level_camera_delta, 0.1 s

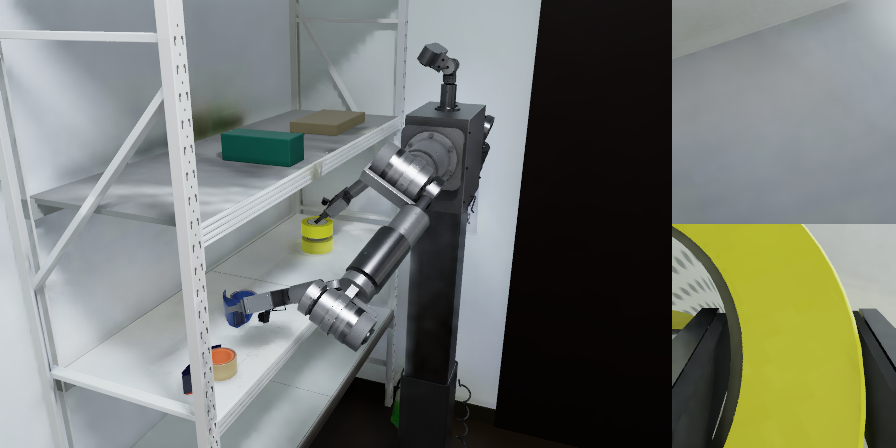R -69 793 2226, -74 66 13, 17 0 99, 27. L -262 767 1436, -86 39 34, -46 -30 -84, 80. Camera 900, 0 34 94, 100 0 0

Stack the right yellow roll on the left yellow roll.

R500500500500500500473 L499501498500500500500
